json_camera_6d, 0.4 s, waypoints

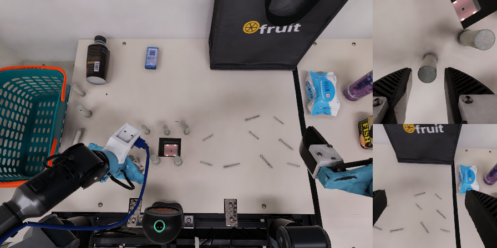R 262 17 368, 0 -55 83, 100 -4 -2, 96. L -164 111 636, 9 14 99, 86 49 -15, 38. Camera 691, -1 -29 -96
{"right": {"position": [0.262, 0.017, 0.368], "rotation": [-0.045, -0.832, -0.553, 0.999, -0.040, -0.021], "gripper": 0.096}, "left": {"position": [-0.164, 0.111, 0.636], "rotation": [0.507, -0.859, 0.076, 0.857, 0.493, -0.148], "gripper": 0.038}}

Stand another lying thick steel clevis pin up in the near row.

{"right": {"position": [0.263, 0.017, 0.368], "rotation": [-0.045, -0.831, -0.554, 0.999, -0.040, -0.022], "gripper": 0.096}, "left": {"position": [-0.158, 0.102, 0.642], "rotation": [0.499, -0.864, 0.072, 0.862, 0.485, -0.148], "gripper": 0.039}}
